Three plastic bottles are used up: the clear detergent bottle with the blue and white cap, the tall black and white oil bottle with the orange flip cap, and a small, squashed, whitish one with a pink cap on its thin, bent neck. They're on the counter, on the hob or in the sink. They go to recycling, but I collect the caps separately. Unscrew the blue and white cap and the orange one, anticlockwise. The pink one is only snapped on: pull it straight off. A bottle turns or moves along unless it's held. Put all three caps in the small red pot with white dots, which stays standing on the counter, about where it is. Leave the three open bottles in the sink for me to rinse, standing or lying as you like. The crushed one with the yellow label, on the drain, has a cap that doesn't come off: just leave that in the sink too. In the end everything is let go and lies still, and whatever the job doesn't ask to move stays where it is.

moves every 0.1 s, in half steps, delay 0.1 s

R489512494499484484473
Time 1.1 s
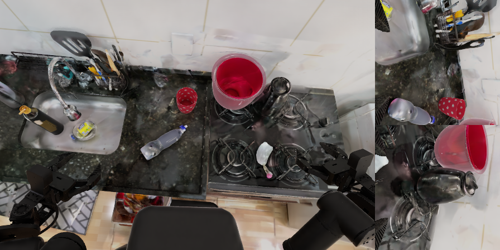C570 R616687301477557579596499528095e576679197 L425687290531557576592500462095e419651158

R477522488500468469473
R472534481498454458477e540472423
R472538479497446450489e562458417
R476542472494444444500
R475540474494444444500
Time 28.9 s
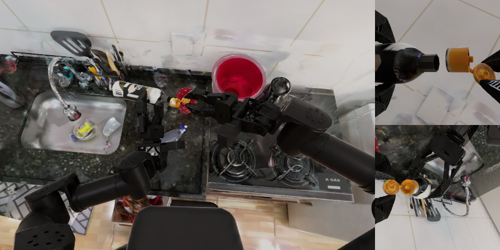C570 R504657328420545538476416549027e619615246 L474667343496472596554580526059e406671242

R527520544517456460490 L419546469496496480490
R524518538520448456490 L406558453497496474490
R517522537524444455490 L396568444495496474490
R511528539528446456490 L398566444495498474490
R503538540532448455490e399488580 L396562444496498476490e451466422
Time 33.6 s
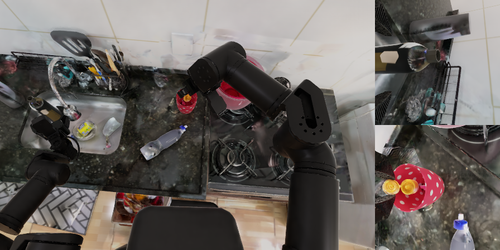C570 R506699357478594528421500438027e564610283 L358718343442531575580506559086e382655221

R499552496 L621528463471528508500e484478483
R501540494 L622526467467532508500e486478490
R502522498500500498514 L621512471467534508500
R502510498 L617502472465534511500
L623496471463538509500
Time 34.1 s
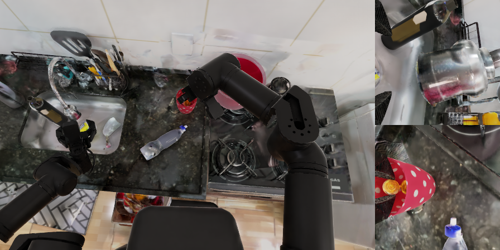C570 R506709357479594527422500438031e563615283 L389724334459550577591526532086e378649220

R500502500500500500495 L625486472463540509500
R507474493500500500494 L621474475463538509492
R513448483500500500495 L622468477463538509492e517520546
R515424473490514514500 L619458484465538509493e536544560
R515416459480526526500e566496485 L621456485465536509500
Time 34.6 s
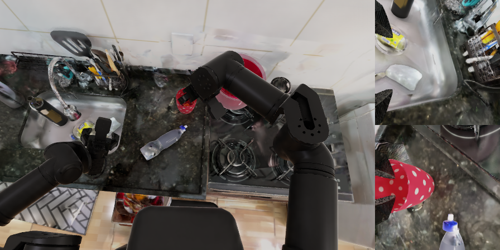C570 R507701351476594524419495441030e570615281 L423723321480578560591538481079e380647233

R522438443470540536514e591528473 L615454493469532508500
R518464423462548546514 L609456498469528508500
R537492414458552545511 L595462498471524508500
R548502411455550543505 L587468500475522507500e528416629
R556510410453550541500 L569470499478520512500
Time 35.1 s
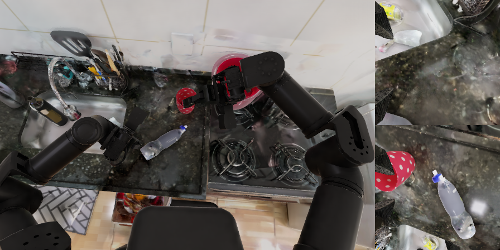C570 R511689335451587510414453481042e592620272 L448716316487591538581532451078e394651256

R561512415453550539500 L563470500480520514500
R562512419451550540500 L586468500474522513500
R563510425450550538500e579530389 L603468495468524516500
R560508432450550536500e567520390 L610474502469522518500e657422597
R554506433450550536500 L613484503469520518500
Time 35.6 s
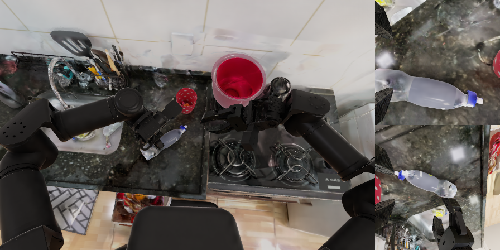C570 R523689316424565505443430542043e615629248 L472710311483598514567522429078e414631283

R547502436459542530500 L589506508478514514500
R543500435466534525500 L569524509488508510500
R525502459480518512500 L531520502493502505500e566486504
R513510481494504501500 L510506498e521482504
L494496509
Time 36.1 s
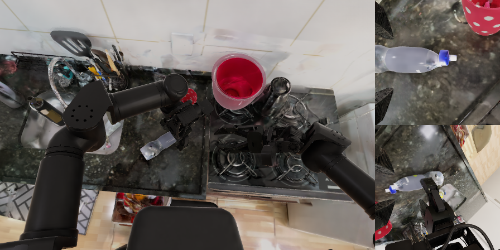C570 R532688303414549513475437574043e625626228 L490712310476597500558514420078e445625291

hold
hold
hold
L500526508
L501554514500504500500
L507570507
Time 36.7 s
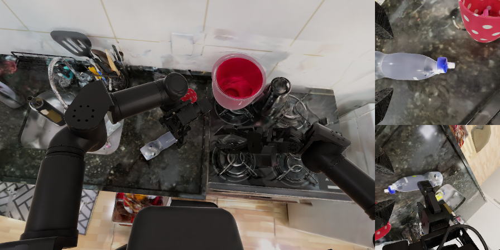C570 R532688303414549513475437574043e625626228 L489715313474597502557517420078e446626291

L513574506e540532486
L510556500e528508495
L501530504
L498514502502500502460
L503506495500500500460
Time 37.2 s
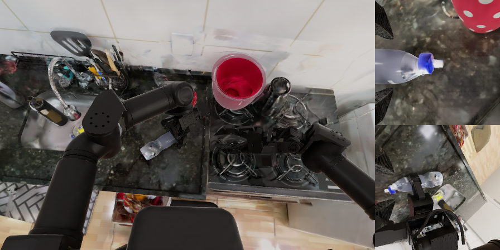C570 R532688303414549513475437574043e625626228 L490729316475597502557516419075e453632289

L503502495498502498460e501480506
L502502498498500498460e501474508
L498500500500500502460
L500500498500502502460
L497474494
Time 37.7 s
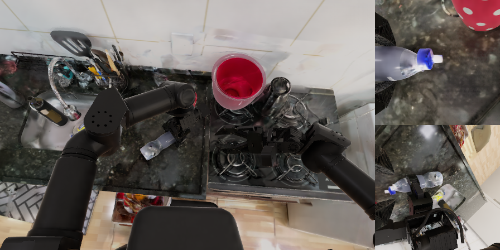C570 R532688303414549513475437574043e625626228 L490729315475597501556516419054e452629290

L492448491
L487440515516504497490
L486444525529508492490
L485450537544520486490
L488454555557528481490e382484492
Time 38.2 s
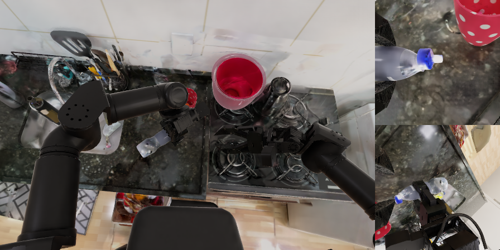C570 R532688303414549513475437574043e625627229 L488718318479596517552526419054e439624291

R472492511 L480458543561530478490e373500475
R441486523498500502500 L472460526559534481490
R402468533497500505500 L464470501550532484490
R385464540497502505500 L462476483544530486490
R373456540500500502500 L461482475538524487490
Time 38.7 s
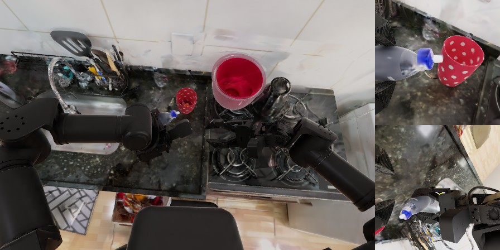C570 R520686309414549514477439576043e622630235 L481706331505571570539563433054e408626282

R373458540502502500500 L459490467533520490490
R389470529e453540554 L460490473529518491490e421510427
R410488517e453542543 L457490480523514492490e427502426
R450500505 L474500482509506496490
R482500499 L495510483
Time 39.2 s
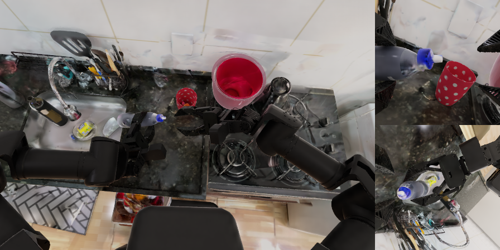C570 R494680318414549515478438576043e612637248 L470699330521545587536579451054e387629265

L510506488496504499490
L510504490
L509504492
L506502497
L504502497
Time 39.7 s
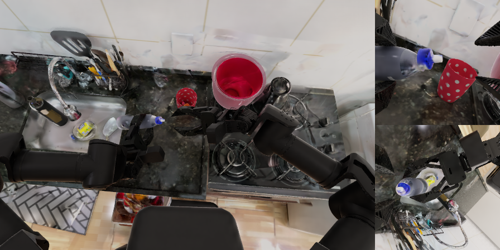C570 R493680318414549515478438576043e611638249 L469700328522546586536579449054e386628264

hold
hold
R483510505498498500500
R464520513496494503500
R449526512498494502500
R447530510498496502500
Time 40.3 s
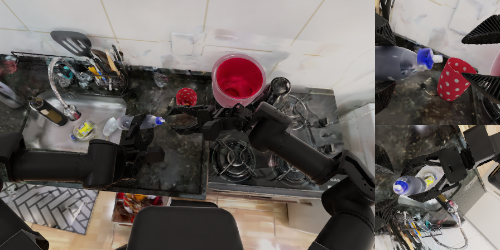C570 R488683320413548513477439576043e607640252 L470700328522546586535578449054e386628264

R456522504
R466518502
R482512499500500500460
R491508496500500498460
R498504498500500500466
